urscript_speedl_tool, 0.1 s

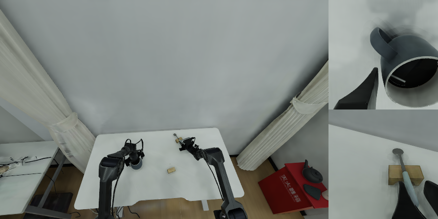R 145 1073 610, -44 47 76, 87 0 50, 33. L -241 1046 430, -1 100 -1, 83 1 55, 100. Camera 1117, -1 73 69, 100 1 0

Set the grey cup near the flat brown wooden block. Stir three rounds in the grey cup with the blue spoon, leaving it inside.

speedl(in_tool([0.003, 0.000, -0.002, 0.00, 0.00, 0.00]), a=5) # right
rq_move(173) # right
speedl(in_tool([-0.003, -0.003, 0.001, 0.00, 0.00, 0.00]), a=5) # left
rq_move(0) # left
